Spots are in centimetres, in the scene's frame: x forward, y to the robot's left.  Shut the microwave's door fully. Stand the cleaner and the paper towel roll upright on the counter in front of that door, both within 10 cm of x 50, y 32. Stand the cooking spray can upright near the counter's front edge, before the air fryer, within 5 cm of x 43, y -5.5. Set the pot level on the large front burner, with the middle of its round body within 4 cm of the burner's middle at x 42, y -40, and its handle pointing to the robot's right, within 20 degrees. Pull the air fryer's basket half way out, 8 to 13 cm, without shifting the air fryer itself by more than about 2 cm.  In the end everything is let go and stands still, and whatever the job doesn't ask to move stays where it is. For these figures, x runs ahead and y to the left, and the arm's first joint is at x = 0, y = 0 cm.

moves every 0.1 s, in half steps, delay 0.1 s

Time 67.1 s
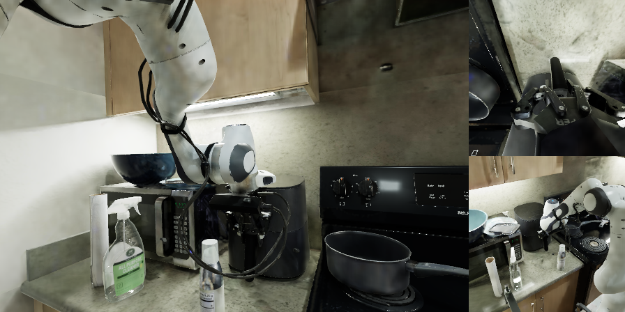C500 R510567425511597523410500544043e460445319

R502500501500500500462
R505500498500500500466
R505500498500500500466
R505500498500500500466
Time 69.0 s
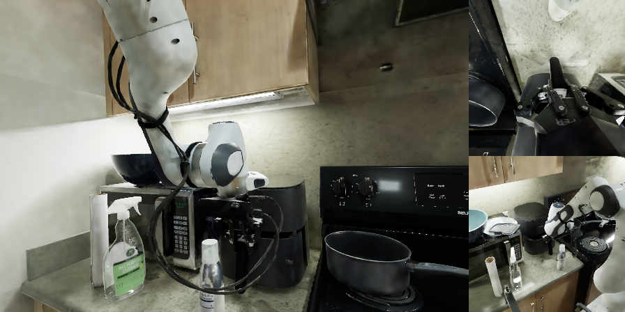C500 R503567410512596524410500544035e453439310

R475500442
R484500459
R489500471
R495500481
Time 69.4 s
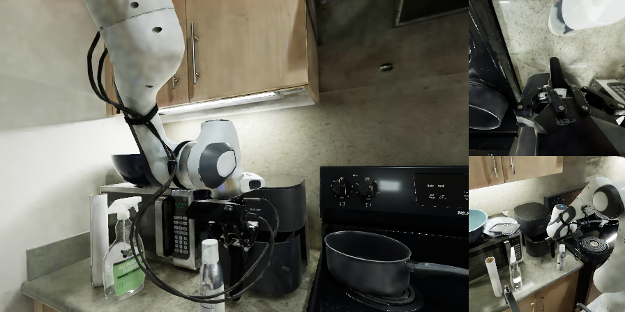C500 R500567404512597523410500544035e449436307

R497500485
R498500487
R498500487
R500500488
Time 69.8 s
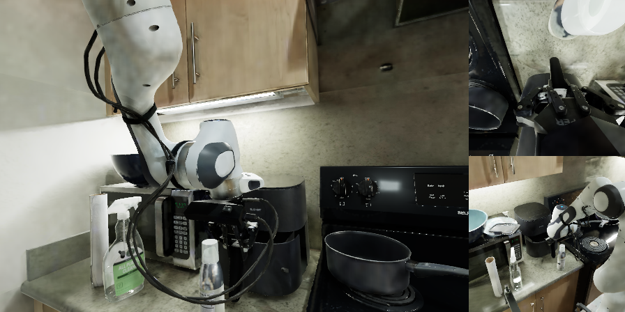C500 R499567403512597523410500544035e449436306

R499500490
R499500493
R499500493
R501500494500500500523
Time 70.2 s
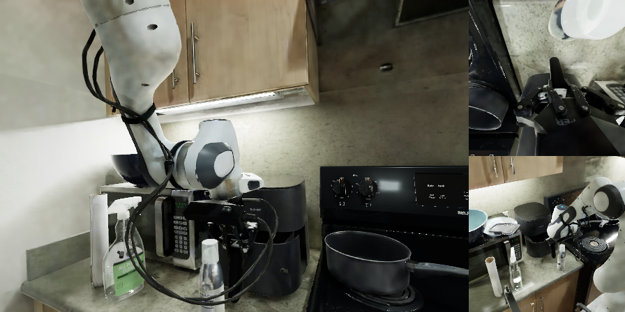C500 R499567403512597523410500544035e448436306

R501500494500500500523
R501500494500500500523
R498498499500498500516
R493496508502498501507
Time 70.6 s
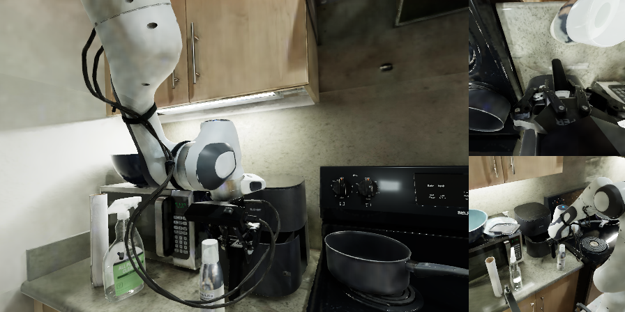C500 R500567400512597522411500545054e448436306

R490494513
R491496511
R492498509
R496500507
